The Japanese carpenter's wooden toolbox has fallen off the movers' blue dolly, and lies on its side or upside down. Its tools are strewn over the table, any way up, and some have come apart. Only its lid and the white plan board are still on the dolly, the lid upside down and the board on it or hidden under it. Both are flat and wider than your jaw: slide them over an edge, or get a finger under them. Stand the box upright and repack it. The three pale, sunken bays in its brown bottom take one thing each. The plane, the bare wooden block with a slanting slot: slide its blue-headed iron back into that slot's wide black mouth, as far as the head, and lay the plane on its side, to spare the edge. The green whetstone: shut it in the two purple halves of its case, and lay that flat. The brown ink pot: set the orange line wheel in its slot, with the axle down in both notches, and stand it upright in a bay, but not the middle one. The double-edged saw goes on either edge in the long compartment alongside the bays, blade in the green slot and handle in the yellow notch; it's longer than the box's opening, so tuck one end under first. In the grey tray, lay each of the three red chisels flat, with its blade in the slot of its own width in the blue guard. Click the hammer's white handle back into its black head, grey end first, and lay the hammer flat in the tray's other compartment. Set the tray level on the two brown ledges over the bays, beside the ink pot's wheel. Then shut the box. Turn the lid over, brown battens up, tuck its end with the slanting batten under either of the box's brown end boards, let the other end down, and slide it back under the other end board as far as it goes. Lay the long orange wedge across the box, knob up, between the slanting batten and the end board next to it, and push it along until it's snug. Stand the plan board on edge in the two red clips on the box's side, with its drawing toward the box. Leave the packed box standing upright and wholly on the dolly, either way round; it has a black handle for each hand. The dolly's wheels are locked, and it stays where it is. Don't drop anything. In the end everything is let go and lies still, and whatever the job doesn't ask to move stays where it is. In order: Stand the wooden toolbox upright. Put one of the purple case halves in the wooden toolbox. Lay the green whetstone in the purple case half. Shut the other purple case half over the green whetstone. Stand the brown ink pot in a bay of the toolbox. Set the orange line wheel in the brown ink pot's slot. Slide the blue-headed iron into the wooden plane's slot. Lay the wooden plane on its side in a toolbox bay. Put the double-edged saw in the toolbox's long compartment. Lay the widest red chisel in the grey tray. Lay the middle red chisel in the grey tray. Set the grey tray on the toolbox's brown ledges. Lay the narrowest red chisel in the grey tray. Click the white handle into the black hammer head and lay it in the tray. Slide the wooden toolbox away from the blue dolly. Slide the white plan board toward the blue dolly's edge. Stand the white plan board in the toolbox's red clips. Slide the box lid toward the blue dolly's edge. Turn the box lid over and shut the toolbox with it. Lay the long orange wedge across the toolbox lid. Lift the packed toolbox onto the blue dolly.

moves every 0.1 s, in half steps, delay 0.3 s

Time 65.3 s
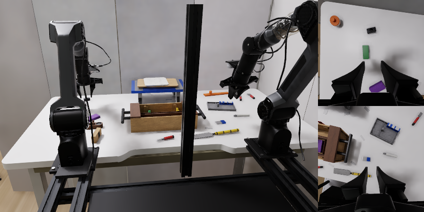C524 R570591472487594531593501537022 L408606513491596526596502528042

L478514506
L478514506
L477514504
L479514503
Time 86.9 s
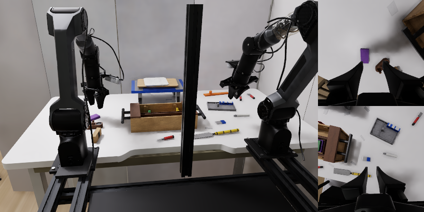C524 R570591472487594531593501537022 L429605481499600501577501436051

L474518515501504502500
L476516514501504502500
L476516514501506502500
L476516514
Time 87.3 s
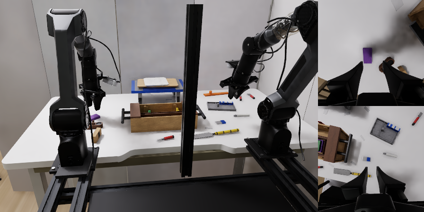C524 R570591472487594531593501537022 L426607482499600500575501434051

L477516511
L481512511
L487510510
L490508510
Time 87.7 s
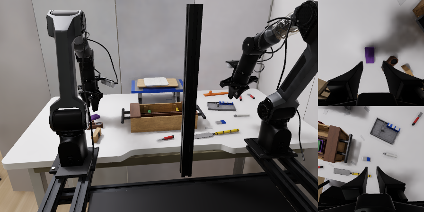C524 R570591472487594531593501537022 L423609483499600499573500432051

L490508510
L492508509
L492506509
L492504507
L494502506
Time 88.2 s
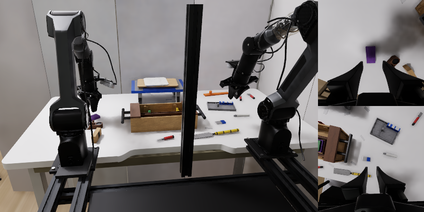C524 R570591472487594531593501537022 L422609483499600499573500431051

L498502504
hold
hold
hold
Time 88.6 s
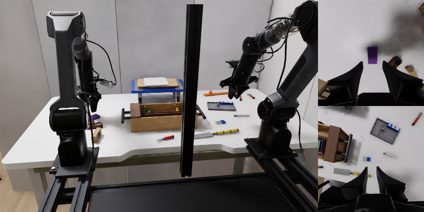C524 R570591472487594531593501537022 L421610484499600500573501432051

hold
L503516501
L505530501
L509536499
L509528495
L508524493
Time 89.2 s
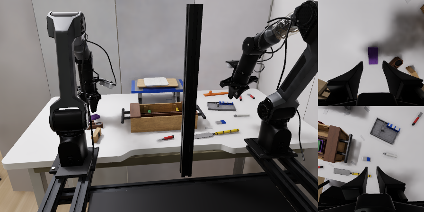C524 R570591472487594531593501537022 L421611485499600501573501432051

L506522494
L505524493
L507524492
L507522492
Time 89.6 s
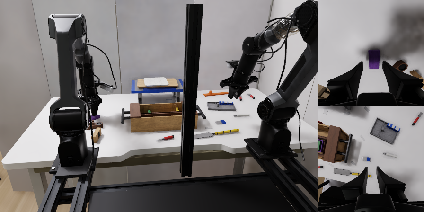C524 R570591472487594531593501537022 L421615485499600502573502431051

L507522492
L507518492
L507512492
L507508492
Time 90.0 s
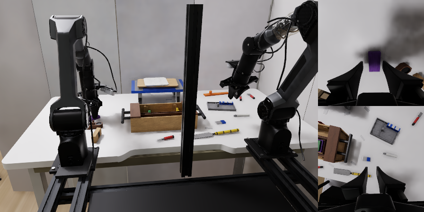C524 R570591472487594531593501537022 L421618485499600502573502432051

L507506492
L507506492
L505504493
L502502496
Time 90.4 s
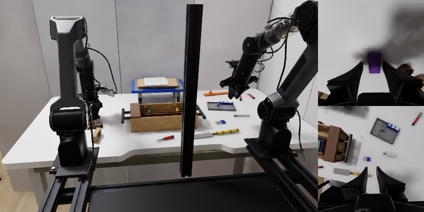C524 R570591472487594531593501537022 L421620485499600502573502432051

hold
L500500500500500500460
L500500500500500500460
L500500500500500500464
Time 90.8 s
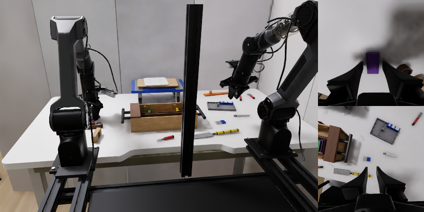C524 R570591472487594531593501537022 L422620484499600501573501432051

L500500500500500500470
L500500500500500500470
L500500500500500500470
hold
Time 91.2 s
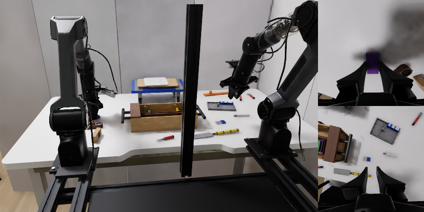C524 R570591472487594531593501537022 L422620484499600501573501432031

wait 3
L502480499
L502458499
L528438496500490496490
L552424493500482493490
L570428489499476491490
L580438486499472491490
L582444485498472489490
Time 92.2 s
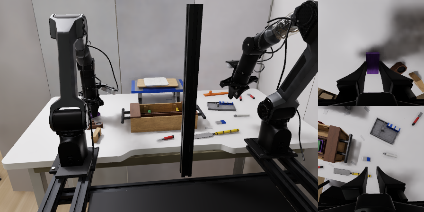C524 R570591472487594531593501537022 L424615484499600501574501433031

L558460489498478492490
L557460487498478492490
L565456488499476491490
L576448488500474488490
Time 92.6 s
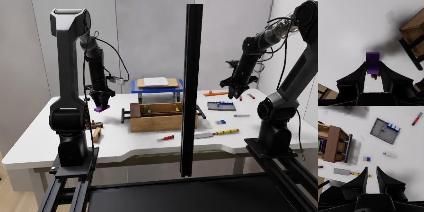C524 R570591472487594531593501537022 L436607482502600501582499443031

L558458492499480491490
L559462491499480491490
L569462488498476492490
L583456487498472489490
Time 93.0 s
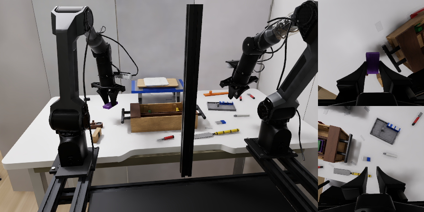C524 R570591472487594531593501537022 L446602480505600500588495454031

L561462490499478491490
L564472491497478490490
L572480488494476490490
L586482485491472489490
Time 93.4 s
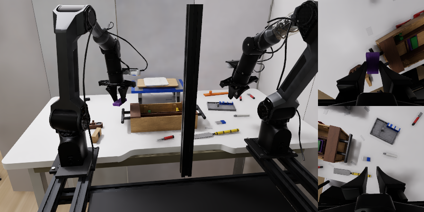C524 R570591472487594531593501537022 L456598478508600500593492465031

L565486488493478492490
L564496486492478491490
L573502486491476492490
L586506485490474490490
